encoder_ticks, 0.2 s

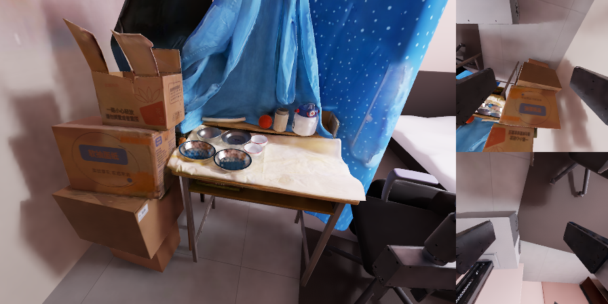R joints 137 -66 61 114 58 -137 -124, 364 -421 -27, -1 -2 -100, -4 -100 2, 86. L joints -60 19 153 112 30 137 102, 328 483 249, 26 -5 -96, -4 100 -6, 86. Torso joints 387. Base. Head 0 32. Camera 143 2 518, 84 0 -55, 1 -100 2
3604,1294,2747,3346,2711,488,642,86,1367,2260,3793,3325,2392,3608,3214,86,387,0,0,2048,2048,2410

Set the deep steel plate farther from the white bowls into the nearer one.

3614,1297,2746,3346,2727,485,653,86,1353,2264,3808,3317,2391,3608,3218,86,397,0,0,2048,2048,2410
